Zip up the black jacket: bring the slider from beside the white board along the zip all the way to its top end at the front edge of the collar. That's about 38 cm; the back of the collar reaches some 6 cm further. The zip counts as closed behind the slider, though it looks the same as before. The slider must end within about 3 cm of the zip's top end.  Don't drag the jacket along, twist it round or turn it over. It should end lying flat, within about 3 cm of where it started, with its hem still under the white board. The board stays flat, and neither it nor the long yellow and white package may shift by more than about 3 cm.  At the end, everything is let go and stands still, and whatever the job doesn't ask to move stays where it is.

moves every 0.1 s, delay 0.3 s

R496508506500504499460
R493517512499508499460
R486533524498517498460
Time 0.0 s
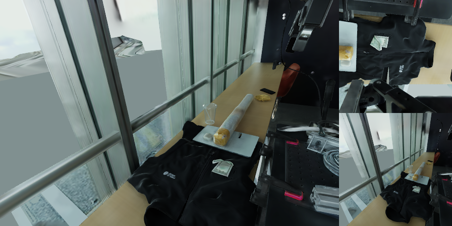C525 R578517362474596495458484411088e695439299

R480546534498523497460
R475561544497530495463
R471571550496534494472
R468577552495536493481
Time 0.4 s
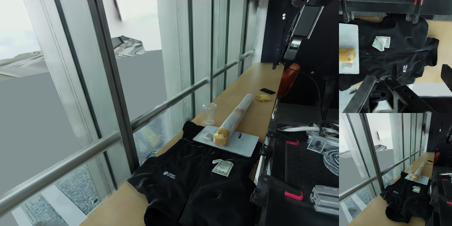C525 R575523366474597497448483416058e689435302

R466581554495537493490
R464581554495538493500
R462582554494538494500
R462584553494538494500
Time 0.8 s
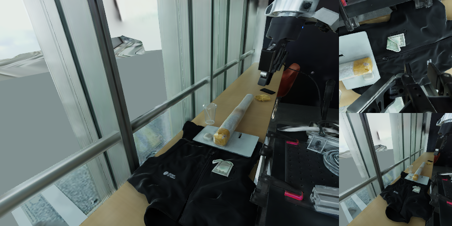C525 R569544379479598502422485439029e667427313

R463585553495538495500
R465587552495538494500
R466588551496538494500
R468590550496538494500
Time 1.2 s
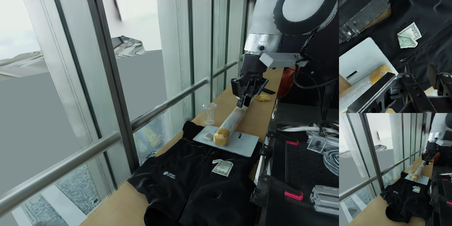C525 R560566392486599503404487474029e639427332

R470591549497538494500
R472587544498535494500
R474582539498533495500
R476571532499528496500
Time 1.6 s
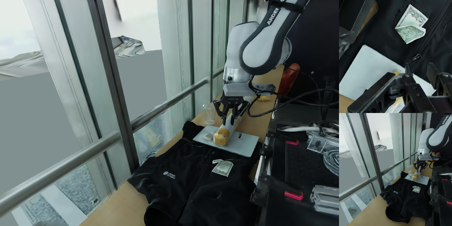C525 R553591404493600502401493512029e616440350

R480561528499525497500
R484547522499520498500
R487536518499516498500
R491521512499511499500
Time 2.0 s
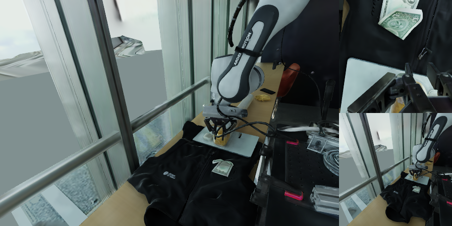C525 R548613412499600500409499541029e601457360

R494510508500507499500
R497503504499504499500
R499499502499503499500
R500498501
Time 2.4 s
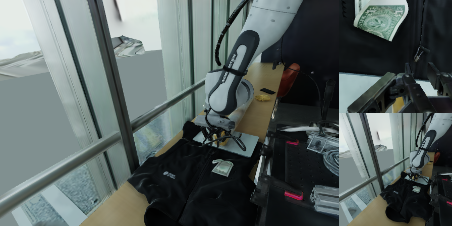C525 R545622416500600500414499551029e596466363

hold
hold
hold
hold
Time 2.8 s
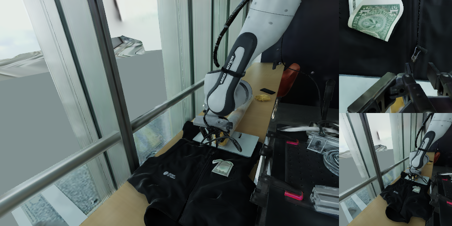C525 R545622417500600500415500552029e595467363

hold
hold
hold
R500509500
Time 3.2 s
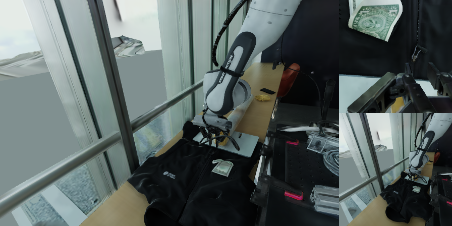C525 R545622417501600500415501553029e595467363

R501515500
R500517500
R499519501
R497518502
R496516502
R496513502
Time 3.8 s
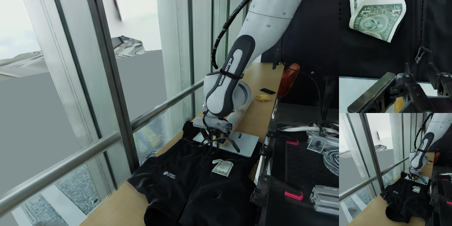C525 R546625416502600499416502554029e594469363

R495512502502499502500
R495511503502499503500
R494511503502499503500
R495510503502499503500
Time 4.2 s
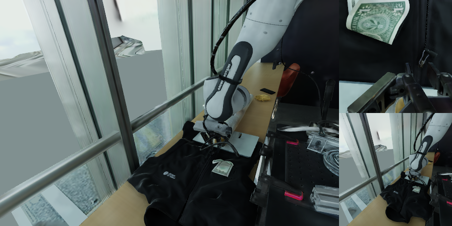C525 R547629416503600498416503554029e593472364

R494510502502499503500
R494507502502499503500
R494505502502499503500
R494503502502499503470
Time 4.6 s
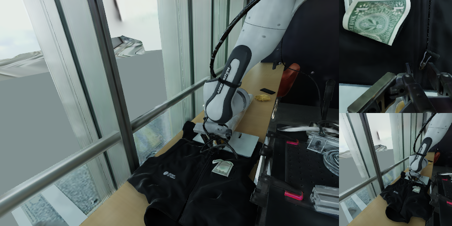C525 R547632416503600498416503554029e592474364

R494503502502499503470
R494502501502499503473
R496503500501499502482
R498502499500499502486
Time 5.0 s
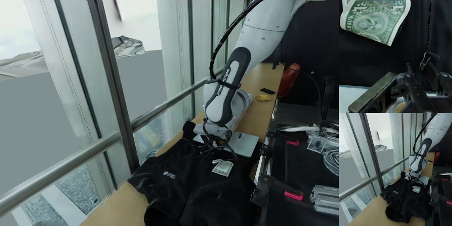C525 R546632416503600499416503554018e592475365

R498501499500499501486
R499500499500499501486
hold
hold
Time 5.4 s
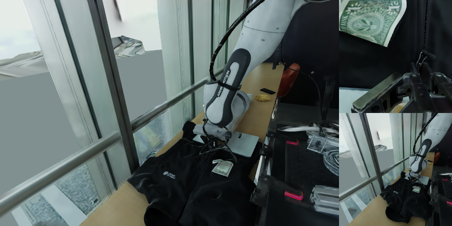C525 R545633417501600500416501554014e591475365

hold
hold
hold
hold
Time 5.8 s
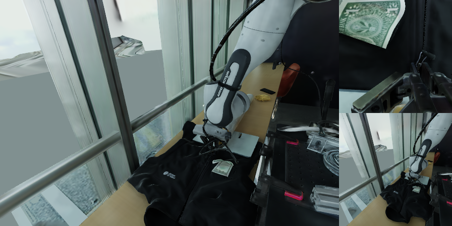C525 R545633416501600500416500554014e591475365

hold
hold
hold
hold
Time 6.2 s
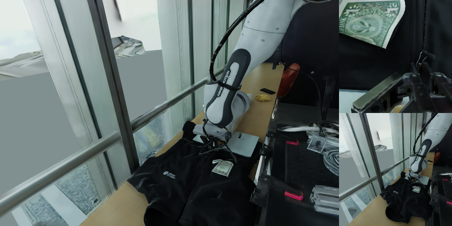C525 R545633417500600500415500553014e592475365

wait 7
R499496498
R498493497
R495492490
R491493484
R484494472
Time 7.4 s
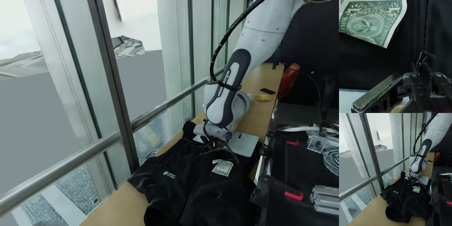C525 R545633416500600500415500553014e592475365

R478495463
R471496452
R466497446
R463497442
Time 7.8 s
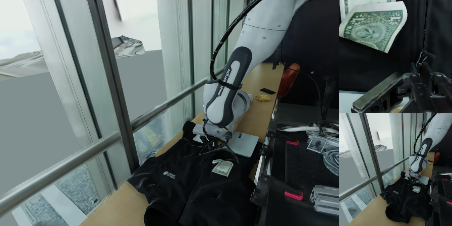C525 R543631412500600500414500552014e591474362

R463498442
R463500444
R464501446
R464503448
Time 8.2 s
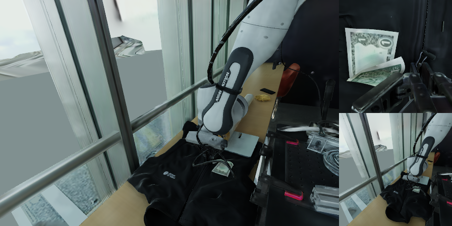C525 R533631396500600500414500551014e586473354

R462504449
R461503449501503499490
R460503449500503499490
R460503448500503499490
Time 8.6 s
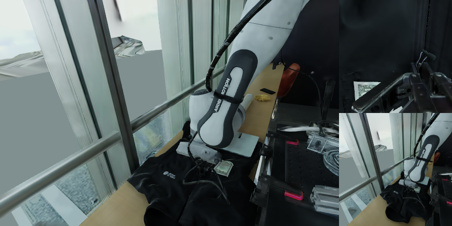C525 R524631380500600500414500551014e583473345

R460503448500503498490
R461504447500503498490
R462504446501503498490
R465505448501503498490
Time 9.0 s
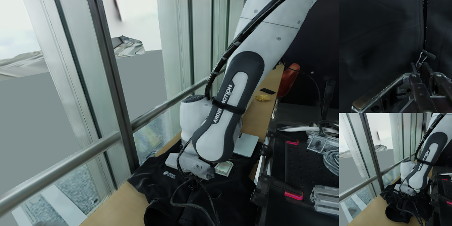C525 R514630365499600499414499551014e580474336

R468505451501503498490
R473504458501503498490
R476502464501503498490
R481502472501503498490
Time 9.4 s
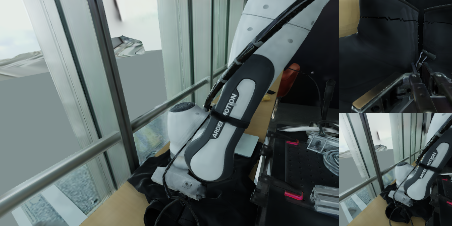C525 R505629349499600499414499550014e578475327

R484503478501503498490
R488504487501504498490
R491505493501504498490
R493506497501504498490
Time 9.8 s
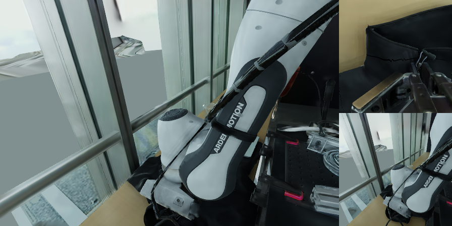C525 R500628340499600499414499550014e577476322

R494506498501504498490
R495506498501504498490
R496506497500503498490
R497504497
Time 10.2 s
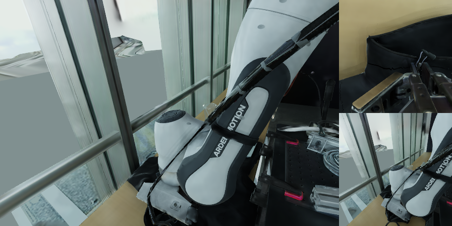C525 R499628338499600500414499551014e577478320

R499503499
hold
hold
R502499501
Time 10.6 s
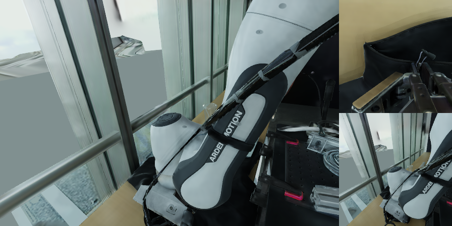C525 R498629337500600500415500553014e576479319

R502499501
R502499501
R502499501
R502499501
R502499501
R502499501
R502499500
R502499500500500500517
R502499500500500500517
R501499500500500500517
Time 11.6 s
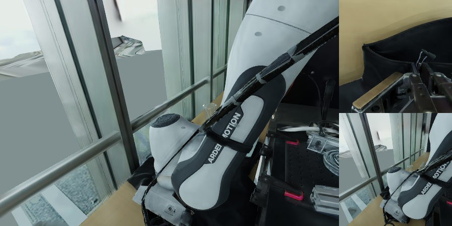C525 R498629338500600500415500553014e576480319

R501498500500500500509
R500498500
R500498500
R500498500
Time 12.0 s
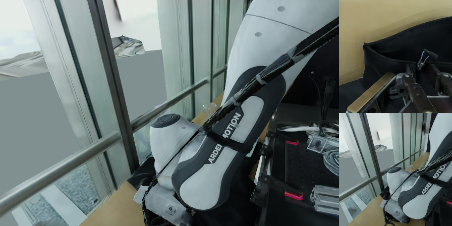C525 R498630338501600500415500553031e576480319

R500498500
R500498500
R500498500
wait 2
R500492500500500500540
R500484500500500500540
R500470500500500500540
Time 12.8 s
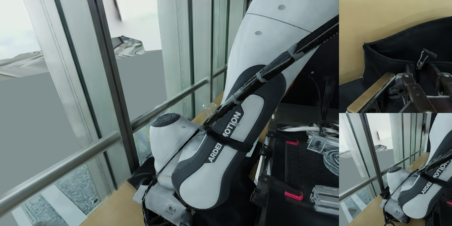C525 R498629338500600500415500553031e576479319

R501458500500500499540
R502453499500499499537
R503452499501499499529
R505462498501499499520
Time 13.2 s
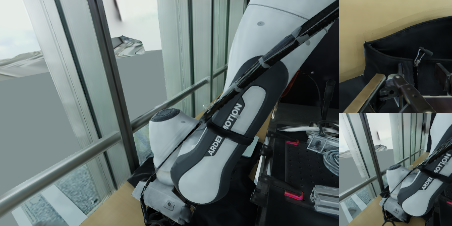C525 R497623338500600499416500554059e578475319

R506473498502498499512
R506486499
R505495500502499499500
R503500501
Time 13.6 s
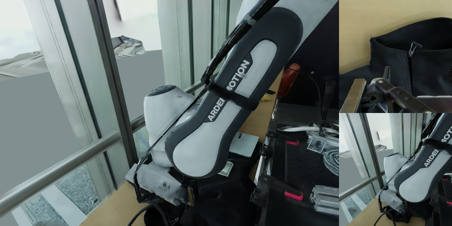C525 R497610338500600498416501554088e582467319

R501501502
hold
hold
hold
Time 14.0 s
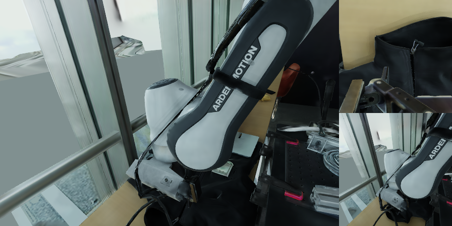C525 R498609337500600498416501554088e583464319

hold
hold
hold
hold
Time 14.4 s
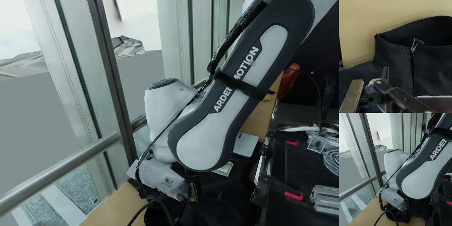C525 R498609338500600499415501553088e583464318

hold
hold
hold
hold
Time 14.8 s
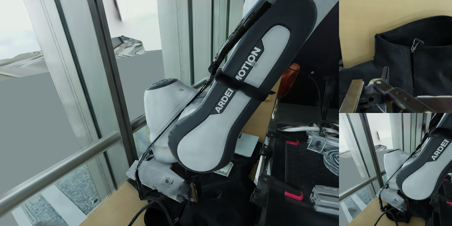C525 R498609338501600500415501553088e583464318

R499501500
R499501500
R499501500
hold
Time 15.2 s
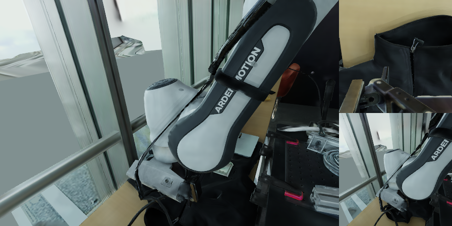C525 R498609338501600500415501553088e583464318

hold
hold
hold
hold
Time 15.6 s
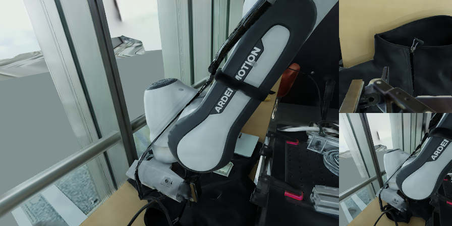C525 R498609338500600500415501553088e583464318

hold
hold
hold
hold
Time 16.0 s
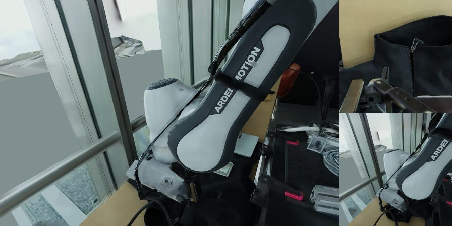C525 R498609338501600500415501553088e583464318

done
